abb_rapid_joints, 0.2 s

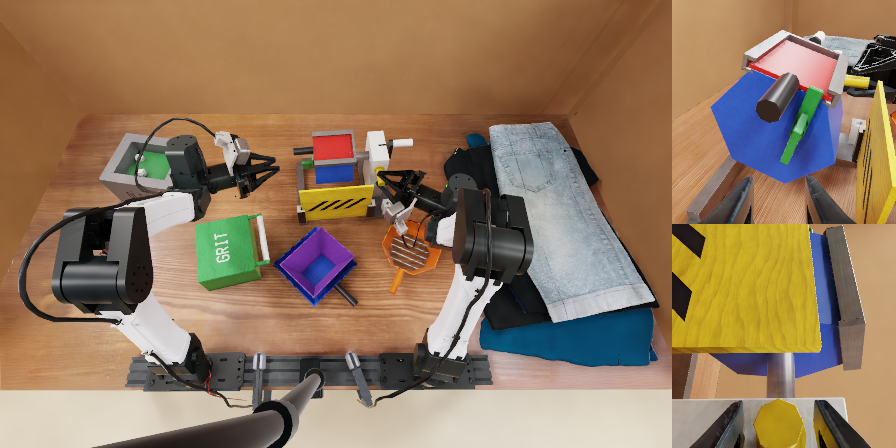R joints -10 120 44 74 -71 -91, 419 -164 140, 49 87 0, 0 0 100, 33. L joints -2 106 55 29 65 19, 427 97 184, 39 -91 -14, -92 -40 2, 25. Camera -48 -50 805, 46 0 -89, 0 -100 0
T_ROB_R: MoveAbsJ [-10.0,119.6,43.8,74.1,-71.3,-90.8], vmax, fine, tool0;
T_ROB_R: g_MoveTo 33.1;
T_ROB_L: MoveAbsJ [-2.0,106.0,55.3,28.8,65.5,18.6], vmax, fine, tool0;
T_ROB_L: g_MoveTo 25.4;

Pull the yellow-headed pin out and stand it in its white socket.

T_ROB_R: MoveAbsJ [-10.2,119.5,43.7,74.2,-70.9,-90.8], vmax, fine, tool0;
T_ROB_R: g_MoveTo 29.9;
T_ROB_L: g_MoveTo 26.1;
